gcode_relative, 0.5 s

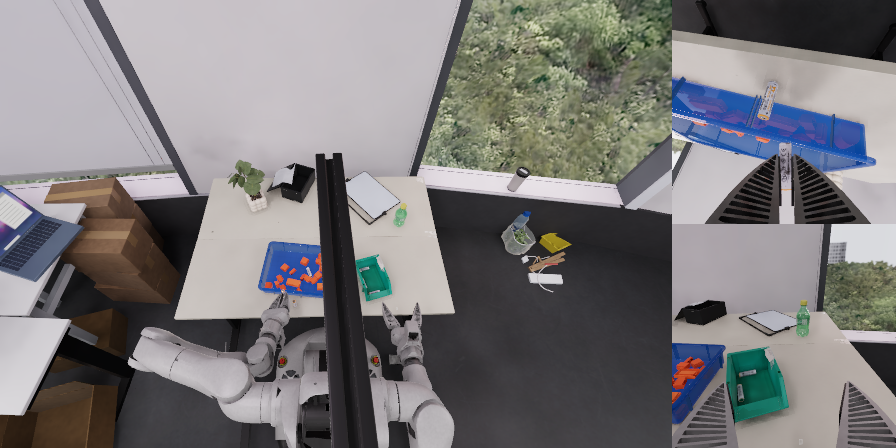R 356 -267 191, 93 -2 -37, -2 -100 0, 119. L 432 191 97, 86 -10 -50, -1 98 -22, 12. Camera -92 4 1378, 57 -2 -82, -1 -100 2

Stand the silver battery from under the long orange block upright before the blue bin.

T1 G91 G1 X0.0 Y0.0 Z0.0 A0.0 B0.0 C0.0 S119.2
T2 G91 G1 X-12.2 Y14.0 Z-28.7 A11.4 B-8.5 C-9.6 S4.3
